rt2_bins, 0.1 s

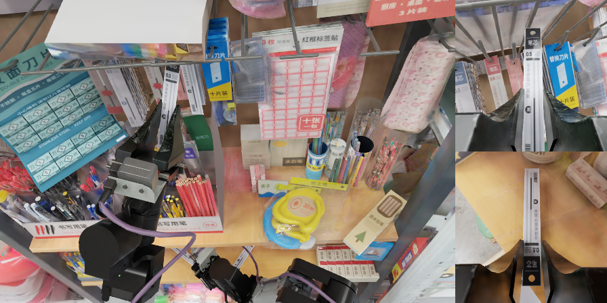R 231 228 46, 53 77 -35, 82 -57 0, 21. L 236 170 694, 67 -25 70, -14 -97 -22, 21. Camera -128 10 1065, 61 13 -78, 8 -99 -10

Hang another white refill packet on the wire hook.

0 128 128 128 128 128 128 224 129 128 128 128 128 128 227
